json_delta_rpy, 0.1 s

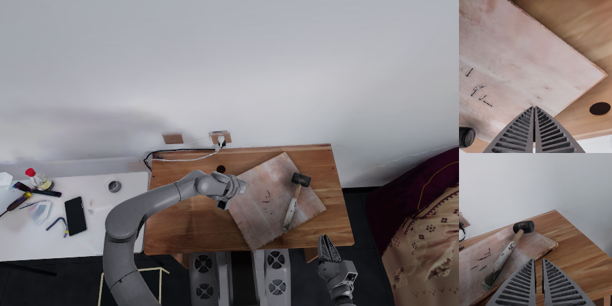R 316 -330 89, 93 -3 -37, -14 -95 -29, 11. L 571 -28 69, 35 -32 -88, 52 85 -10, 0. Camera 80 50 1302, 47 -2 -88, -6 -100 -1

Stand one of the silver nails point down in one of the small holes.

{"right": {"grip": 0.10}, "left": {"position": {"x": 1.0, "y": 1.2, "z": -2.9}, "rotation": {"roll": 1.8, "pitch": -1.0, "yaw": -2.1}}}
